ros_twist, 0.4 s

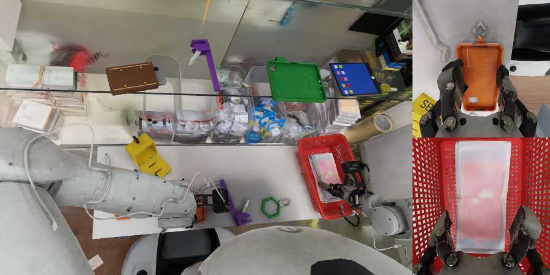R 276 -478 40, 61 7 -79, 11 -99 0, 105. L 198 52 29, 0 -34 -94, -100 -1 0, 52. Camera 139 197 855, 34 -23 -91, -7 -97 22

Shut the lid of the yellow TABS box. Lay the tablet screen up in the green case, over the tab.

right_twist: {linear: {x: 0.025, y: -0.018, z: 0.149}, angular: {x: -0.01, y: 0.09, z: 0.27}}
right_gripper: {position: 0.083}
left_twist: {linear: {x: 0.057, y: 0.046, z: 0.094}, angular: {x: -0.41, y: -0.24, z: 0.23}}
left_gripper: {position: 0.052}
